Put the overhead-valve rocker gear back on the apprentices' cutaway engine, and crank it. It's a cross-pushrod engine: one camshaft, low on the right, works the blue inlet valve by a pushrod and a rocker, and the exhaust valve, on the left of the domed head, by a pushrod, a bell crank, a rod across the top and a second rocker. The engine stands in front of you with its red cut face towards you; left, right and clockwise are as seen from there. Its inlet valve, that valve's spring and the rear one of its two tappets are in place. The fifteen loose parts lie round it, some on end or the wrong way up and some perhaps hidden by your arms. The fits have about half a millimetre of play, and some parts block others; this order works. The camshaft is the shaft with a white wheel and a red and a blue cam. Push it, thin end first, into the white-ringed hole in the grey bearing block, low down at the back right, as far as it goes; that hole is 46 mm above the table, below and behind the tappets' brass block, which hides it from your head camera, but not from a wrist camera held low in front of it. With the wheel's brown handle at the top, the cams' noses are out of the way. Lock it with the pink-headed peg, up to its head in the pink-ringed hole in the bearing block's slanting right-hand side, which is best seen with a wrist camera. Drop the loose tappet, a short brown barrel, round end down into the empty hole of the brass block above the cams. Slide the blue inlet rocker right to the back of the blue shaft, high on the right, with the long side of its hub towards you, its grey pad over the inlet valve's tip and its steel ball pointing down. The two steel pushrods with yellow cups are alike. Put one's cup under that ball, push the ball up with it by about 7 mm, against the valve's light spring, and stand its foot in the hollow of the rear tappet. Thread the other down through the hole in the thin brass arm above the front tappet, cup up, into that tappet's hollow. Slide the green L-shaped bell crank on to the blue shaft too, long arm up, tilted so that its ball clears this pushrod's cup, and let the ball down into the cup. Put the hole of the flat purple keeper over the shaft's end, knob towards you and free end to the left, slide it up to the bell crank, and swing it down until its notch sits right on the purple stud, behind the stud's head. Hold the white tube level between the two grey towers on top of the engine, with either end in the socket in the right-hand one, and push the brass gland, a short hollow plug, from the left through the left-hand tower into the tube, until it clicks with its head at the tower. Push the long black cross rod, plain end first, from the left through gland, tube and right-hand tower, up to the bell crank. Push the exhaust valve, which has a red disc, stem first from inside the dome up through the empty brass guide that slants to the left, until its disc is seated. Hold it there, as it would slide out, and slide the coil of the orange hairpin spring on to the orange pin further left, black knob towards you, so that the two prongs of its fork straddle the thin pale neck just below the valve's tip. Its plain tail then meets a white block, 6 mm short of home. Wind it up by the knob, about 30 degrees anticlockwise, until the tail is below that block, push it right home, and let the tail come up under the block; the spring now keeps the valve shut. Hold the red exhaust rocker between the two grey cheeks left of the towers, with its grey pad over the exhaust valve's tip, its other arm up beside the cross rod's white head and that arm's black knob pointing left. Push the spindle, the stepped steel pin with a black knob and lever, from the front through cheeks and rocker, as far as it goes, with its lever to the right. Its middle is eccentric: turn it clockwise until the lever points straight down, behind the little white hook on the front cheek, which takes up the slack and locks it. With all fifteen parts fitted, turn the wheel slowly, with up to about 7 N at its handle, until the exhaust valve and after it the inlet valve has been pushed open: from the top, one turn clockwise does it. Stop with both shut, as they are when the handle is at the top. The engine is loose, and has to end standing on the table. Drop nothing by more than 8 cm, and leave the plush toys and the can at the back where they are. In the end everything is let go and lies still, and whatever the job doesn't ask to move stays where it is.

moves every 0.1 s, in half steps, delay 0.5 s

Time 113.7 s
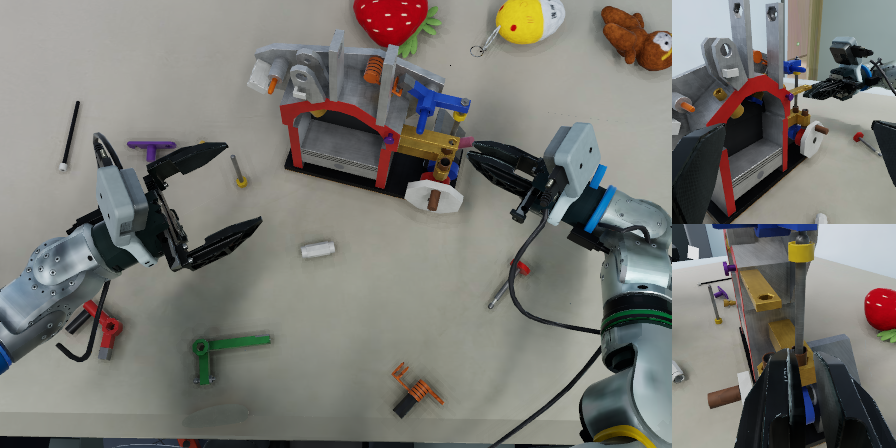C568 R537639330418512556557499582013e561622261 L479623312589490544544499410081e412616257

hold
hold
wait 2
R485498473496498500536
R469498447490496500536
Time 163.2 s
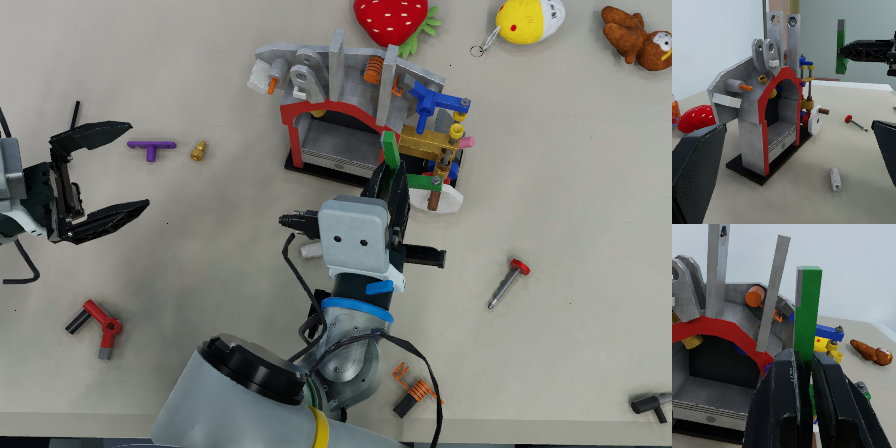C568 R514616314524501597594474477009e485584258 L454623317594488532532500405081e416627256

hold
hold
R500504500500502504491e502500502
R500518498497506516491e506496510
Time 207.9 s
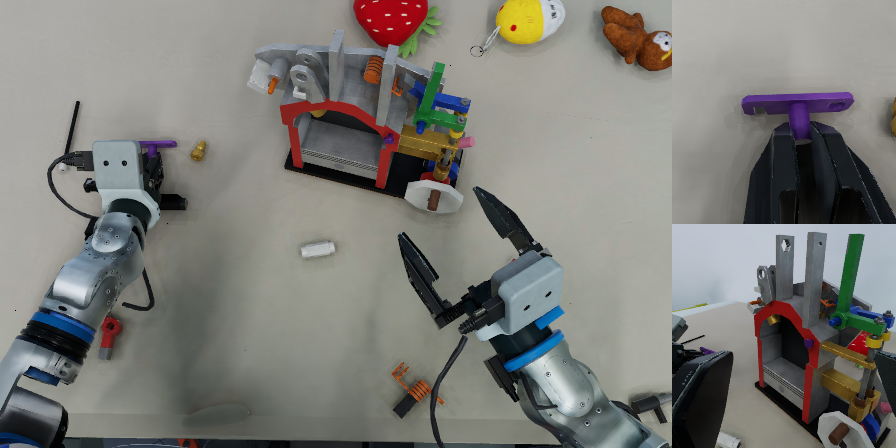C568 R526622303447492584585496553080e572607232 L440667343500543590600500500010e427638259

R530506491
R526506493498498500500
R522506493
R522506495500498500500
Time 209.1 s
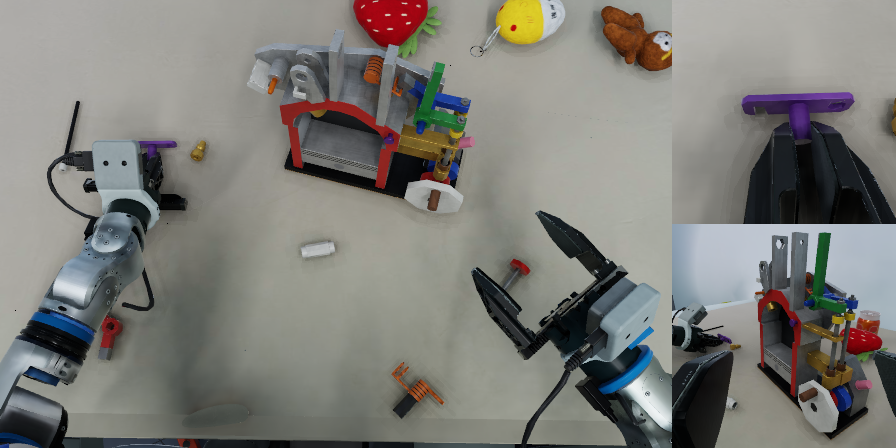C568 R539623298437490577578495563080e572601230 L440667343500543590600500500010e427638259

R504502500
hold
hold
hold
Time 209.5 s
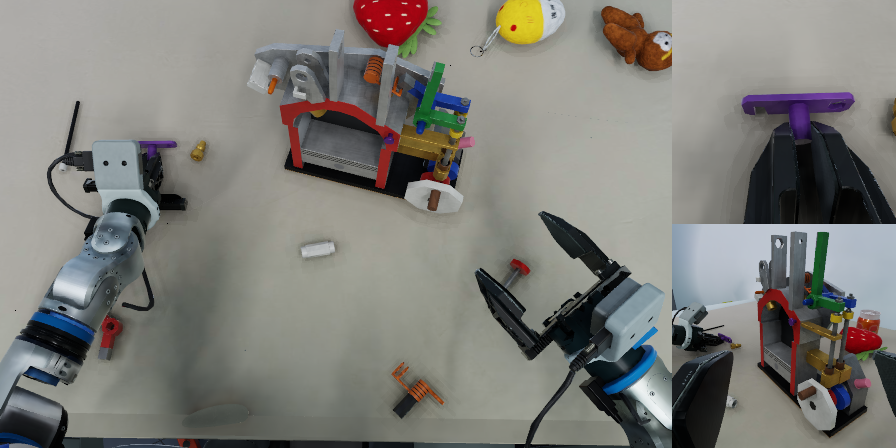C568 R539623298437490577578496563080e572601230 L440667343500543590600500500010e427638259

hold
L504476494
L505452486
L537440476496504494491
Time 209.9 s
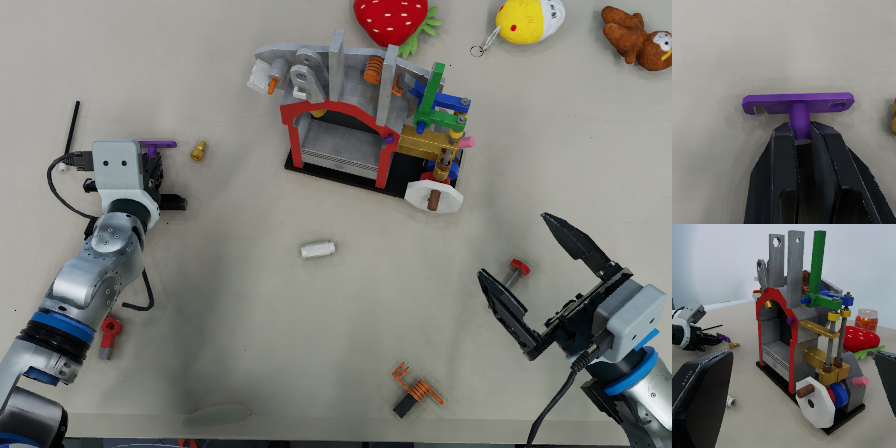C568 R540624298438490577578496562080e572601230 L440667343500543590600500500010e427637259

L567440473493508488491
L583450470493512486491
L579456472493510488491
L575462476493510488491
L575464476493510488491
L575464476493510488491
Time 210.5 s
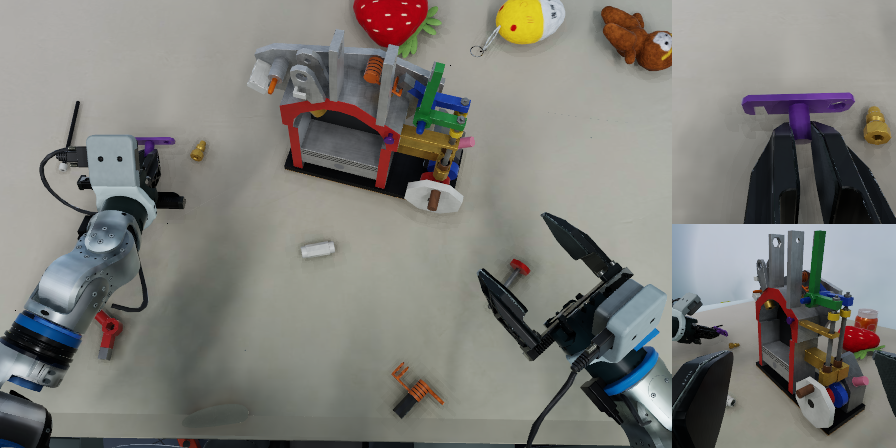C568 R540624298438490577578496562080e572601230 L443660340502545589600499499010e425636258

L575466474493510488491
L575466474493510488491
L573466474494508490491
L573466474492508490491
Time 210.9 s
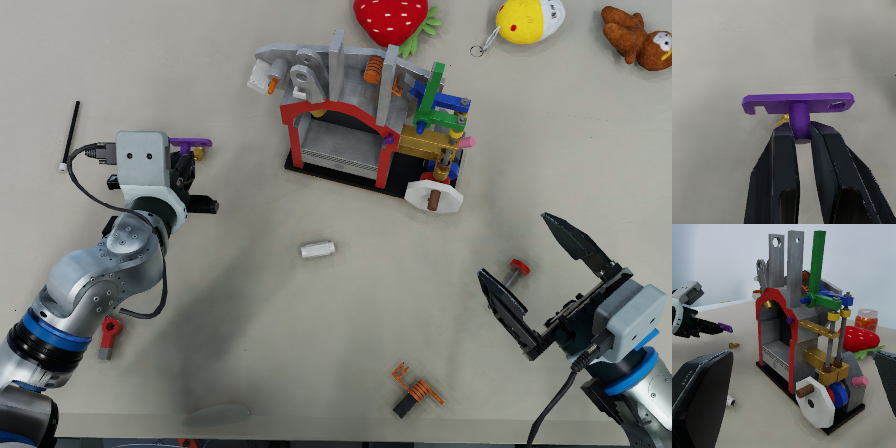C568 R540624298438490577578496562080e572601230 L458652335511548587599492492010e427636261

L575470472492510490491
L577472470492512490491
L575472472492512490491
L577470472492512490491e559502523
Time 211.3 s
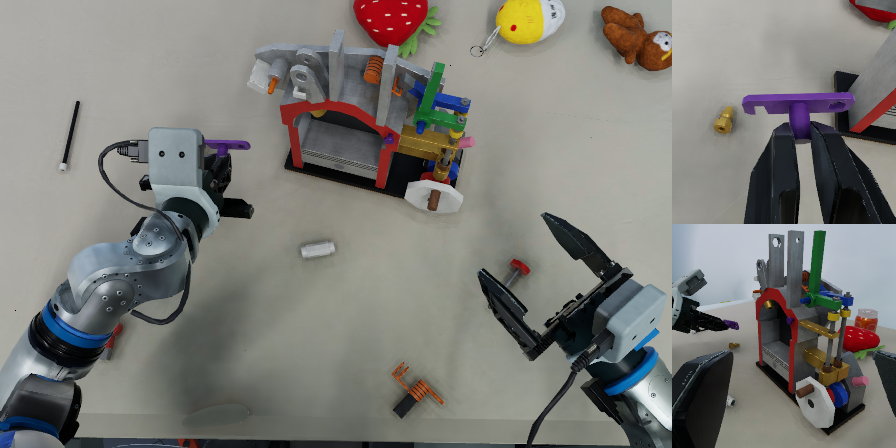C568 R540624298438490577578496562080e572601230 L471645331519550585598485487010e432637265

L577470472492512490491e563500521
L573472474492510490491
L569470477492508490491
L577472472492510490491
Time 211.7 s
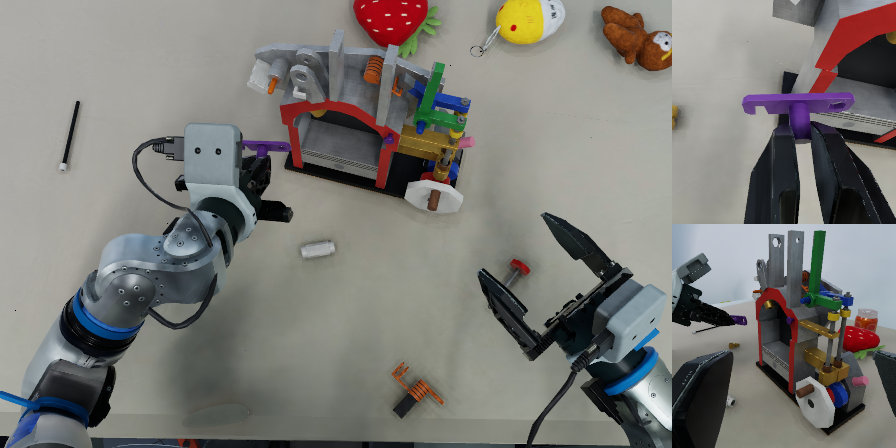C568 R540624298438490577578496562080e572601230 L483639327526552581596478483010e440637269

L575472472492510490491
L551484479494508494491
L543488486494506496491
L543486488496508496491
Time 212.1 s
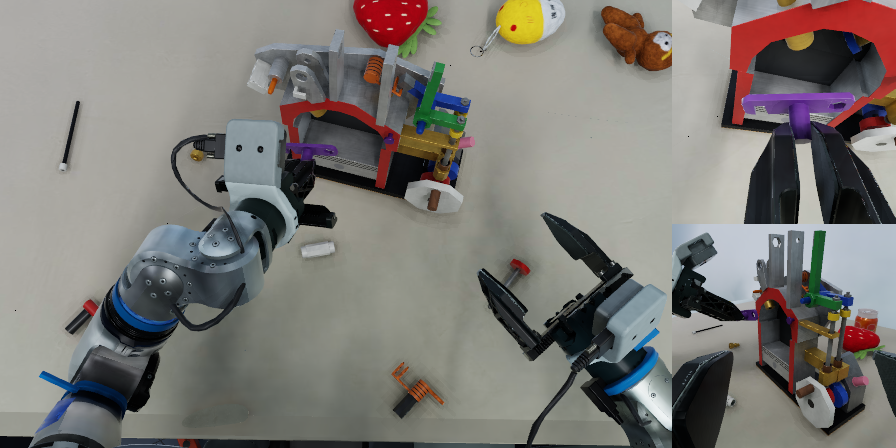C568 R540624298438490577578496562080e572601230 L495634323534553578594472479010e450636273

L545484488496506496491
L541488488496506496491
L535490488496506496491
L524492493
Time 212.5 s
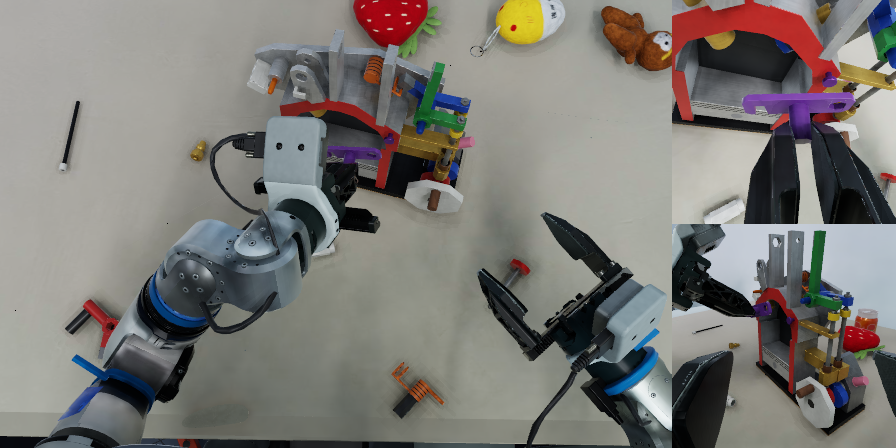C568 R540624298438490577578496562080e572601230 L504630320538554575592467477010e457634275

L520494499
L518496503
L520496507
L518496509
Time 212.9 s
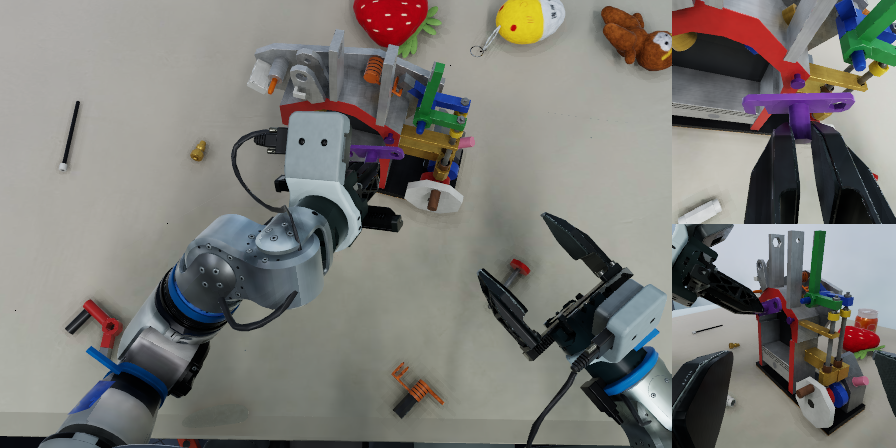C568 R540624298438490577578496562080e572601230 L510627319542555572590464475010e461632276

L519496511
L516496505
L514496499
L512496495
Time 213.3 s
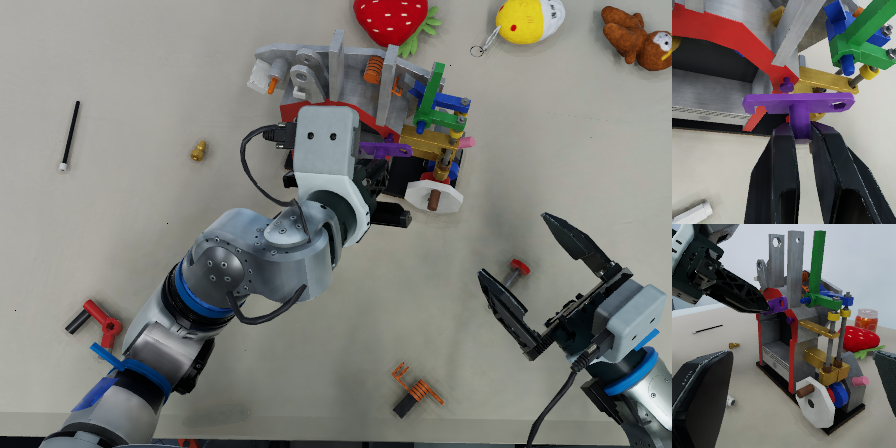C568 R540624298438490577578496562080e572601230 L511627320542555572590464475010e462631277

L512494495
L512494495
L512494495
L510498496
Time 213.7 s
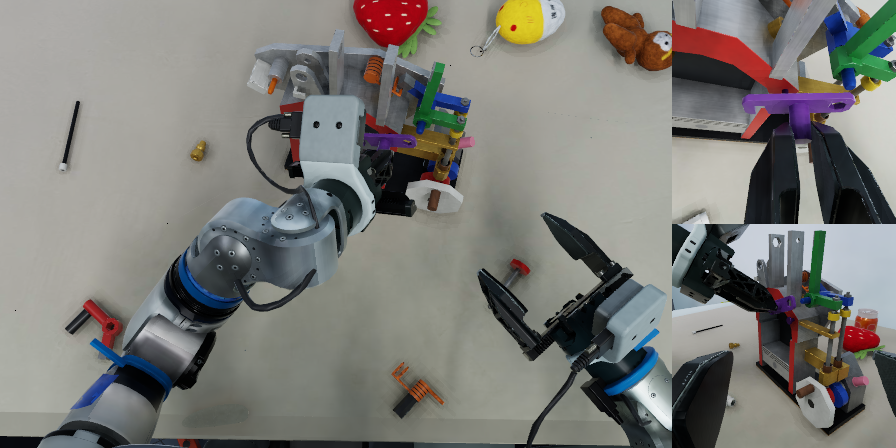C568 R540624298438490577578496562080e572601230 L512627322542556572590464475010e462629277

L506498498
hold
hold
hold
hold
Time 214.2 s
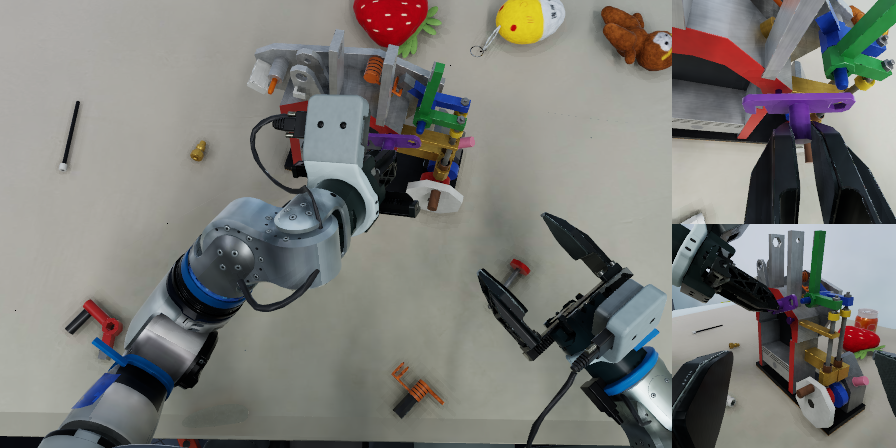C568 R540624298438490577578496562080e572601230 L513627321543555571590464474010e463629277

L504500504498500498492
L508498508496500498492
L506500508
L500500506
hold
L498500506
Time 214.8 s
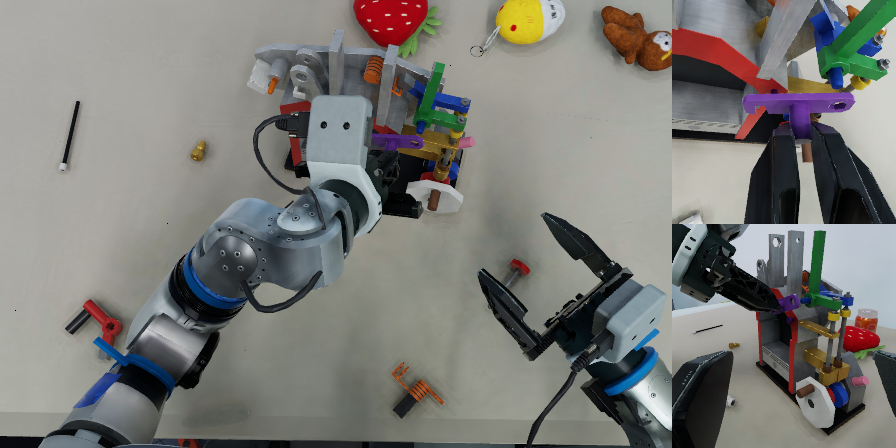C568 R540624298438490577578496562080e572601230 L514627321543555571589464474010e463629278

L500498508
L499498512
L499500512
L501500514e508500498
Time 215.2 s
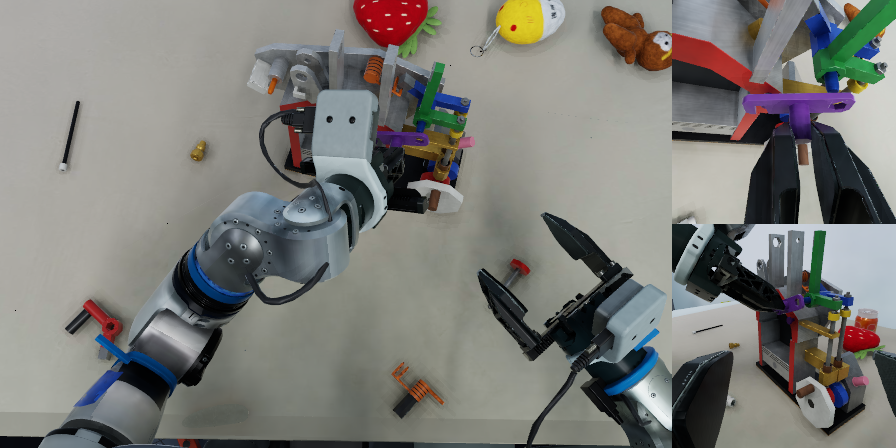C568 R540624298438490577578496562080e572601230 L515627322544556570589463474010e464628278

L501500516e510498500
L497500516
L497498510
L494500508
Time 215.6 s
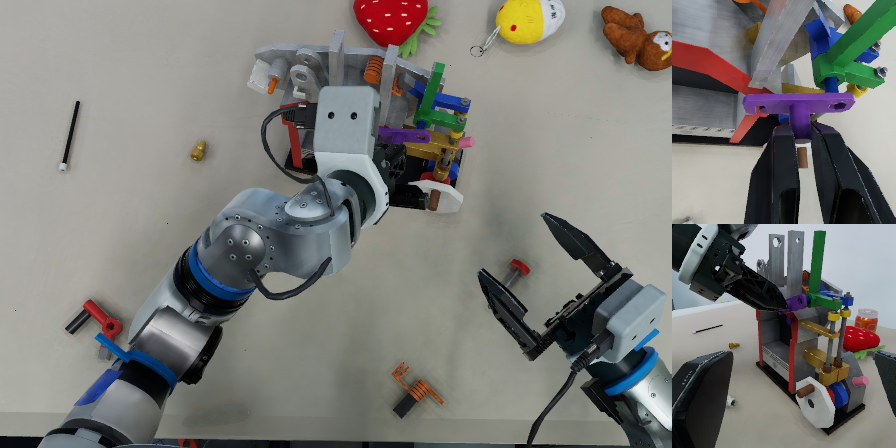C568 R540624298438490577578496562080e572601230 L516627323544556570589463474010e464627278

L494500508
L494500506
L494500506
L494500506
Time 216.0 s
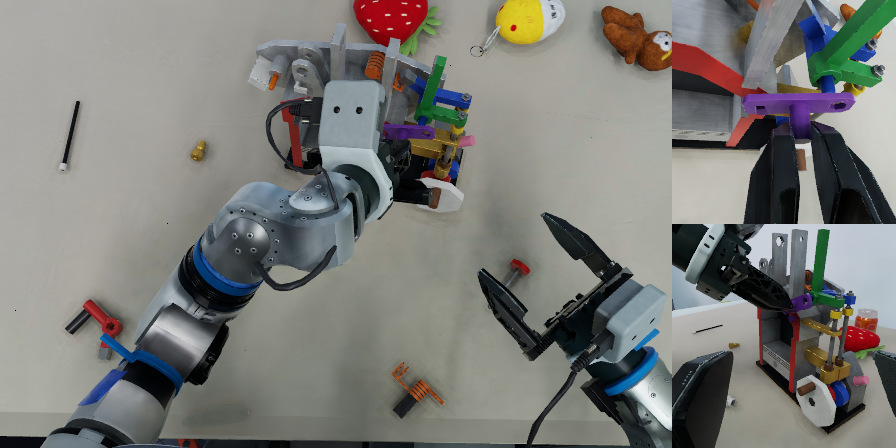C568 R540624298438490577578496562080e572601230 L517626324545556569589463473010e465627278

L494500506
L494500506
L494500506
L494500506
L494500506
L494500506
L492500500
L492500494
L492500492
L492496490
L491496488
L493500486
L496502492
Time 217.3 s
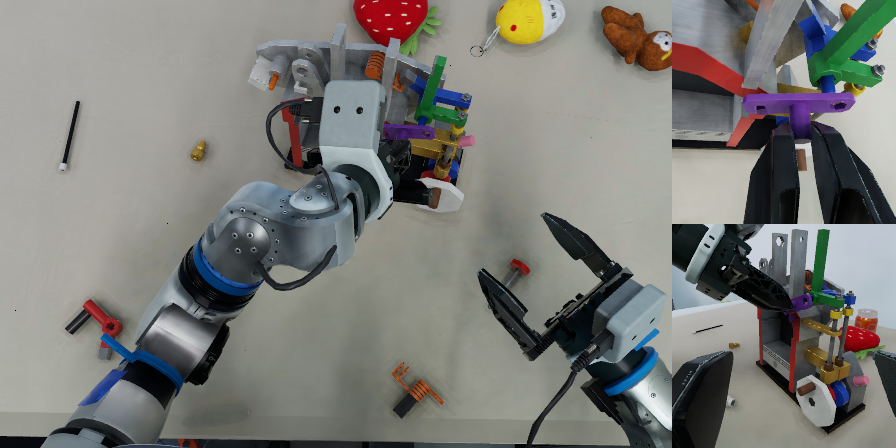C568 R540624298438490577578496562080e572601230 L517627323545557569589463473010e465627278

L496502496
L496502498
L496502498
L496504500
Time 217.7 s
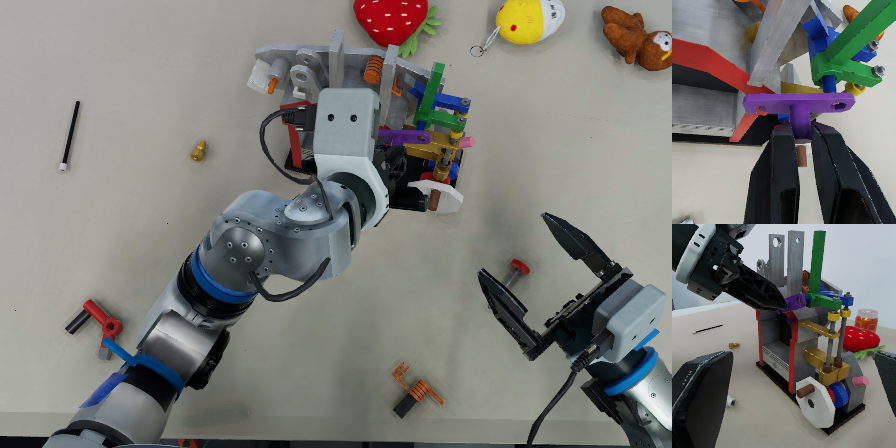C568 R540624298438490577578496562080e572601230 L515626322544556570589463474010e465628277

L498504500
hold
hold
hold
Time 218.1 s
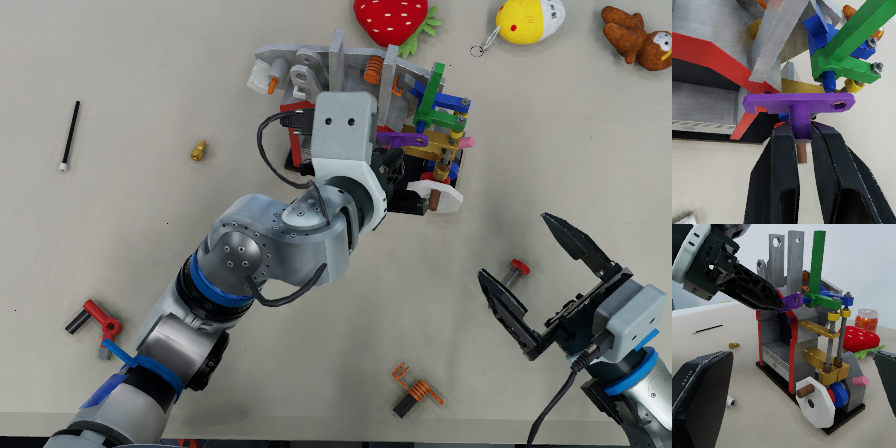C568 R540624298438490577578496562080e572601230 L515626321544556571589463474010e465629277

L500500504
L500500508498500498491
L500502508
L500498506
L500496506
L500496508
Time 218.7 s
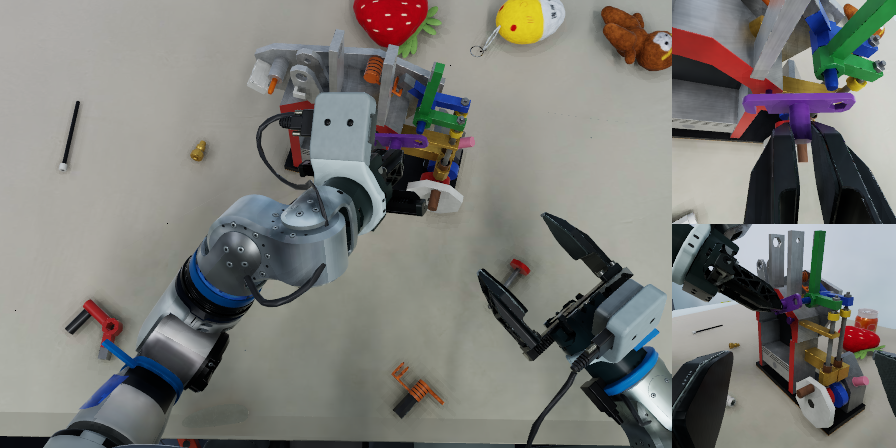C568 R540624298438490577578496562080e572601230 L515626321544556570589462474010e465629277

L499496510
L497496510
L498494508
L500492506
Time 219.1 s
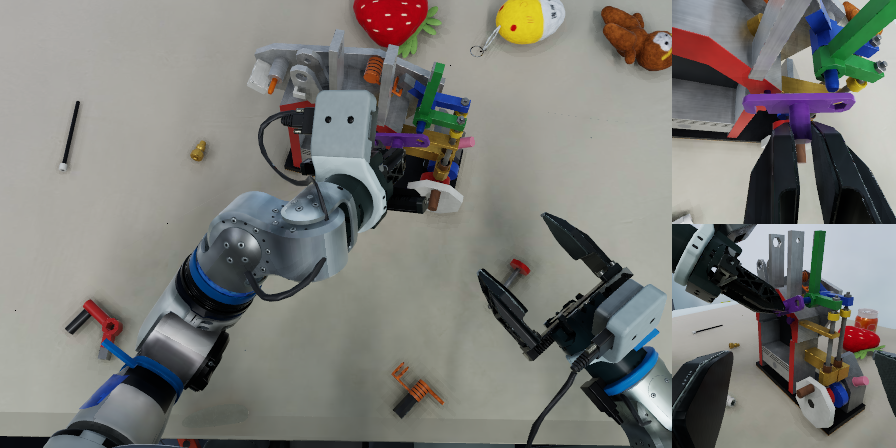C568 R540624298438490577578496562080e572601230 L515627322545557569588461474010e465629277

L502494504
L504498502e514502495
L502502502e512504493
L500504504
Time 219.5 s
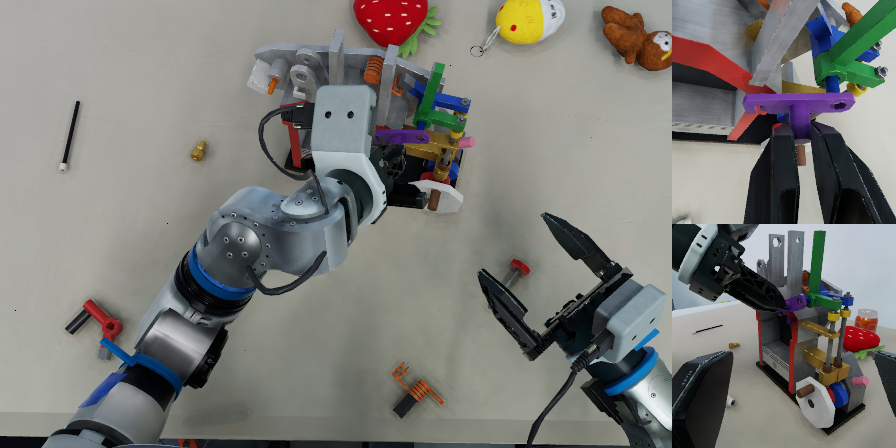C568 R540624298438490577578496562081e572601230 L515627323545557569588461474010e465628277

L498504504
L498506502
L496504502
L494502504
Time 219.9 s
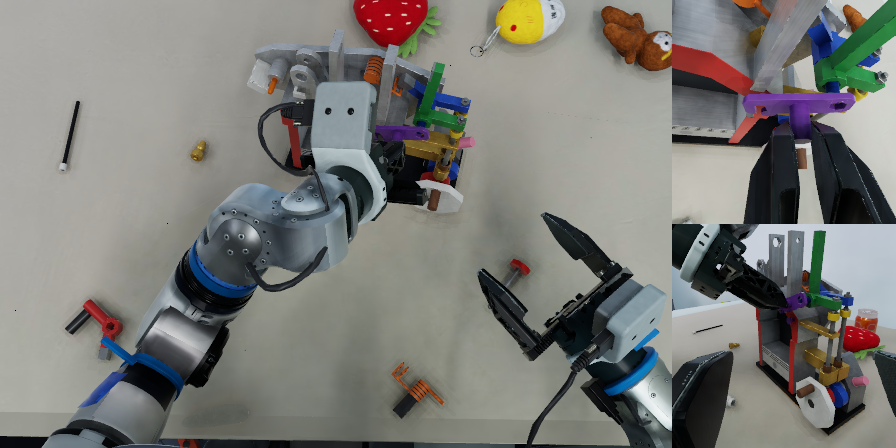C568 R540624298438490577578496562081e572601230 L515626323544557569589461475010e465628277

L494500502
L494498502
L496496502
L498494500
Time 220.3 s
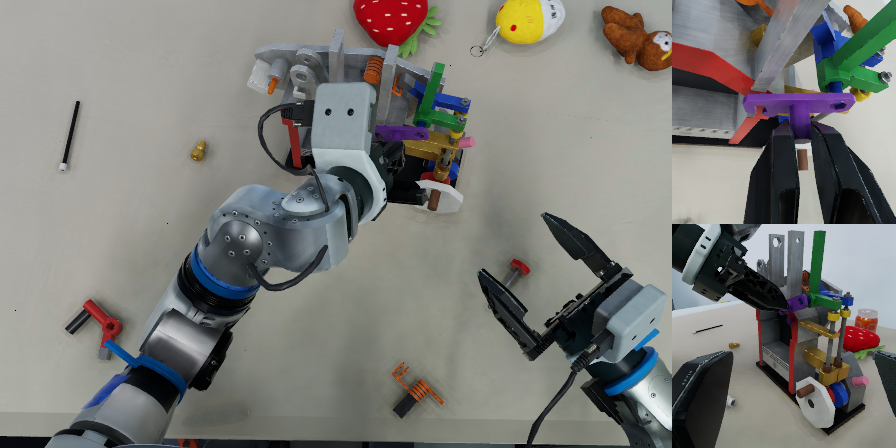C568 R540624298438490577578496562081e572601230 L515627324545556570589461475010e466629277

L500494502
L504494502
L504496502
L504498502
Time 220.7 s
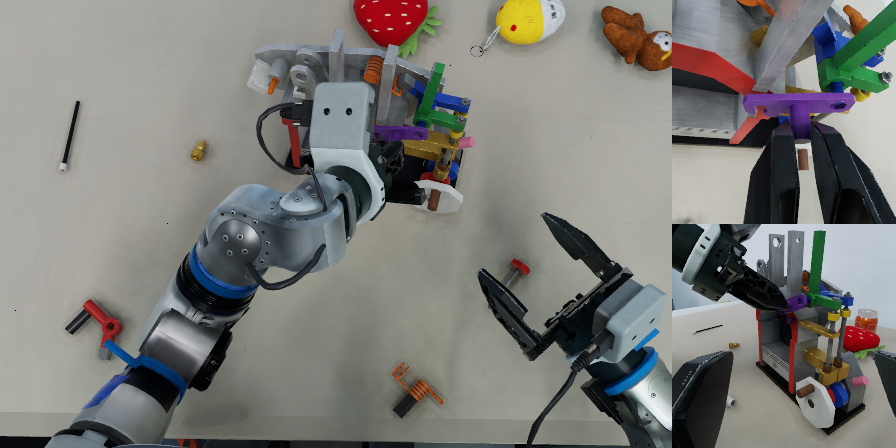C568 R540624298438490577578496562081e572601230 L515627324545556569588461474010e466629277

L502498504
L500500508
L500500510
L500500510e510498498
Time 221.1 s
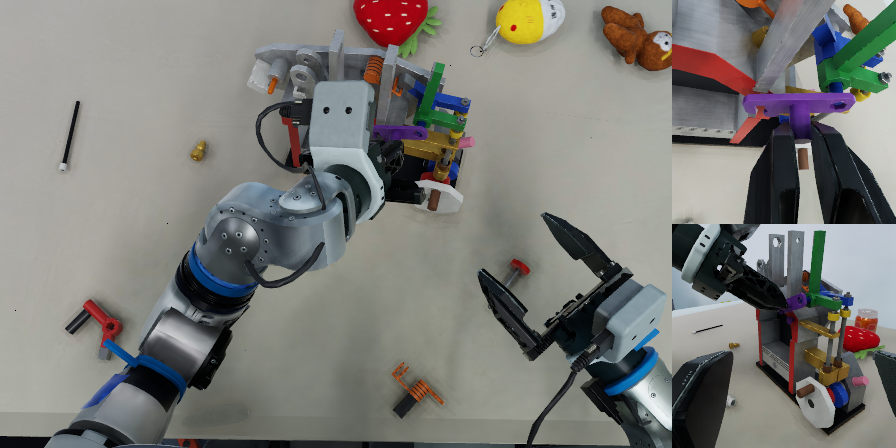C568 R540624298438490577578496562081e572601230 L515626324545557569589461474010e466628277

L500498506e510498498
L496498506
hold
L498500504
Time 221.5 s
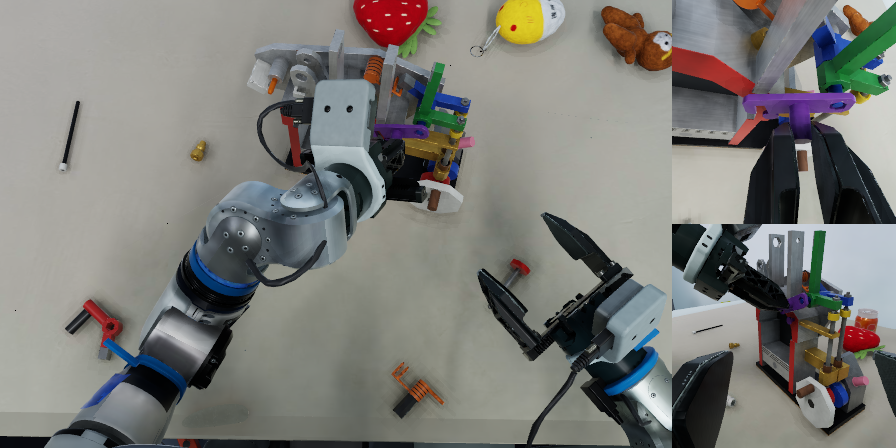C568 R540624298438490577578496562081e572601230 L515627324545557569588461475010e466628277

L498500504
hold
hold
hold
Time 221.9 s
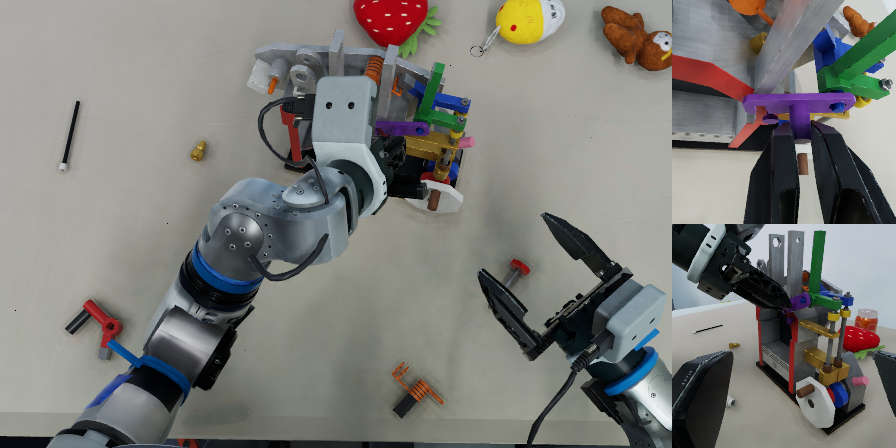C568 R540624298438490577578496562081e572601230 L516627325545557569588461474010e467628277

L502500502502498498491
L504500506502498496491
L502502504497498488491
L504504502495500482491
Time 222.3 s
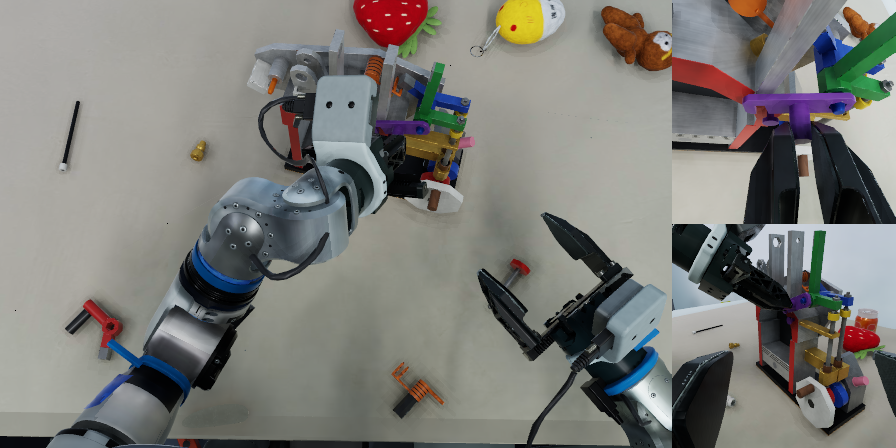C568 R540624298438490577578496562081e572601230 L516627325545556569588461474010e467628277

L506504500493500476491
L504504500493500476491
L504504500493500474491
L502504500493500474491
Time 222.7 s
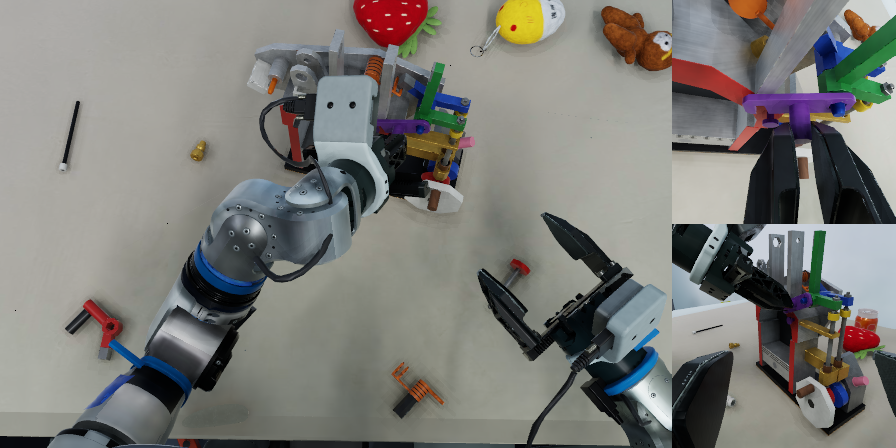C568 R540624298438490577578496562081e572601230 L516627326545556570588460475010e467629277

L502502500495500476491
L502502500495500476491
L502502500493498476491
L502502502493498476491
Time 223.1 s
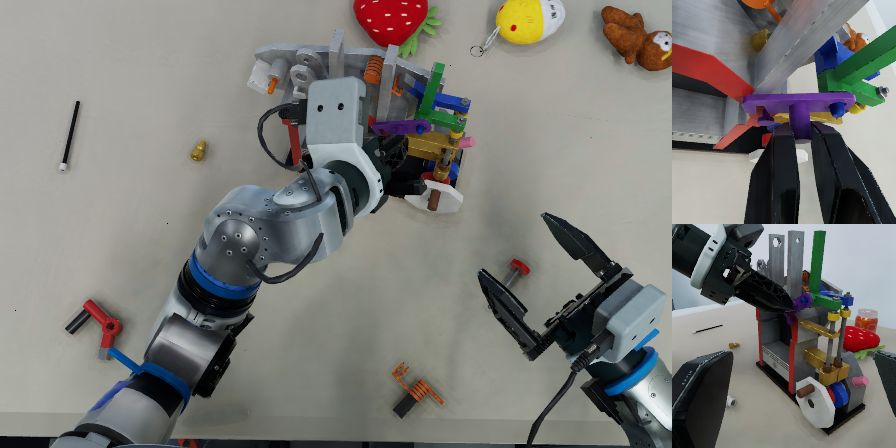C568 R540624298438490577578496562081e572601230 L516627325551552568583450477010e466631275

L500502502493498476491
L500502500495500476491
L500502500495498476491
L500502500495498476491
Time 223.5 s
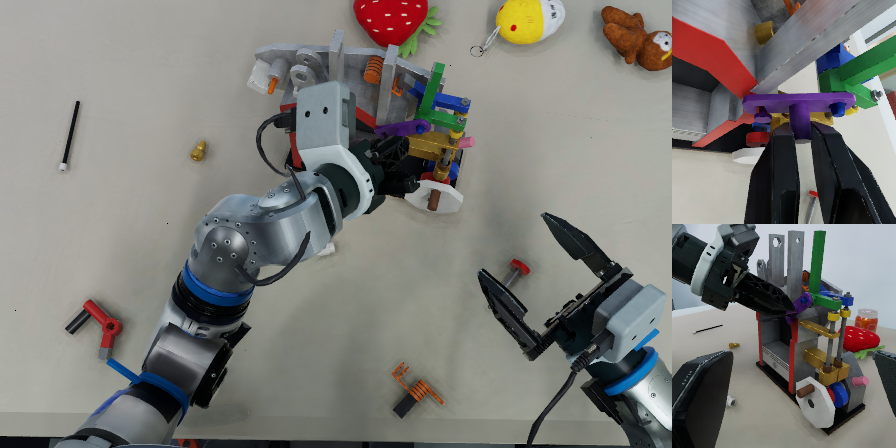C568 R540624298438490577578496562081e572601230 L517628325559547566574436479010e465634273

L498502500495498484491
L498500500498500492491
hold
hold
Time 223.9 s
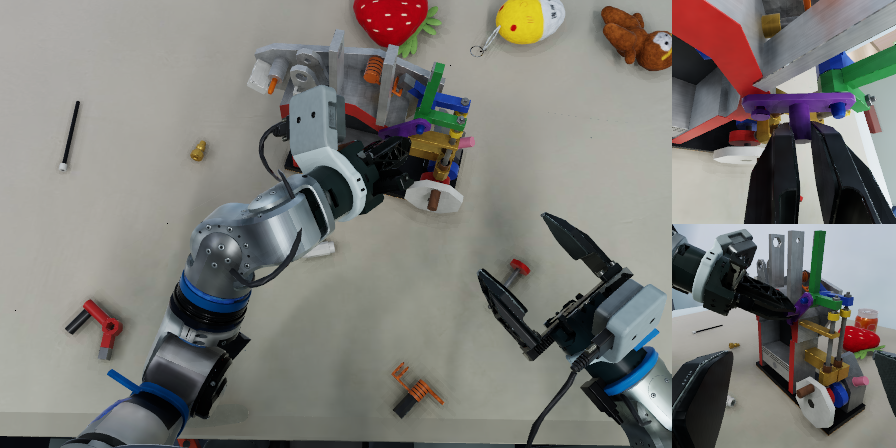C568 R540624298438490577578496562081e572601230 L518628325565540565565426482010e465637271

L498500500500500498491
L500500500
L500500500500500500514
L502500498500500500508
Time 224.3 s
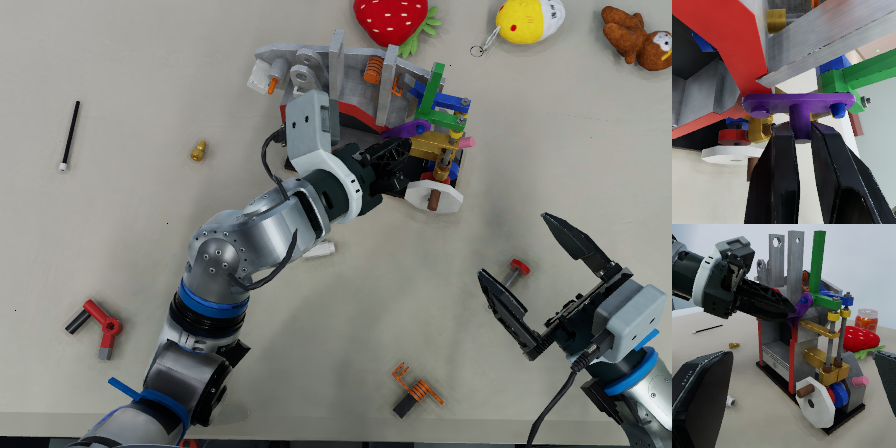C568 R540624298438490577578496562081e572601230 L518628325567538564560422483010e465638270

L502500498
L504500496
L504500496
L504500496
L496494490
L487490485
L485490483
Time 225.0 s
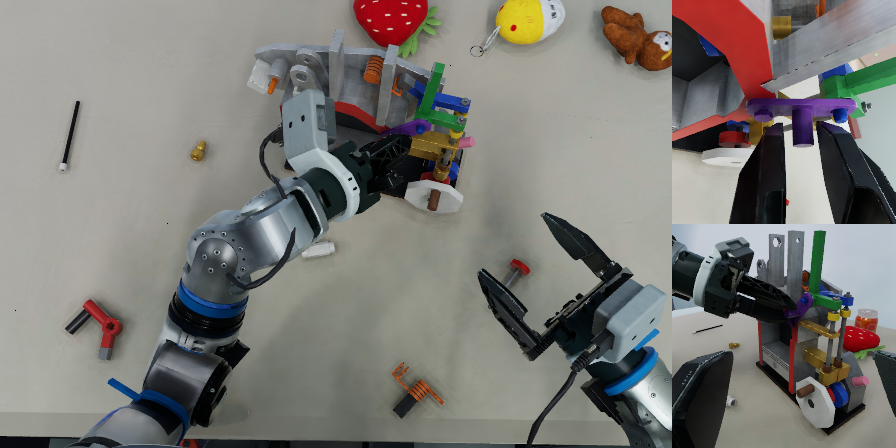C568 R540624298438490577578496562081e572601230 L517628326566537565560422484018e465638270

L488494491
L490494493
L488496493
L486496491
